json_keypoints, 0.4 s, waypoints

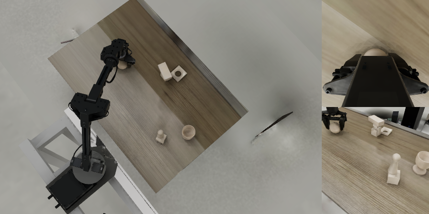R 327 225 27, 1 2 -100, 55 -84 -1, 42. Camera 95 -251 1396, 16 18 -97, 75 -66 0
{"arm": {"points": [326.3, 222.5, 146.6, 310.5, 250.6, 26.9, 344.4, 198.5, 26.4]}}

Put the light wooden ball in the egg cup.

{"arm": {"points": [330.1, 219.2, 166.8, 317.8, 243.2, 47.1, 345.5, 199.8, 46.6]}}
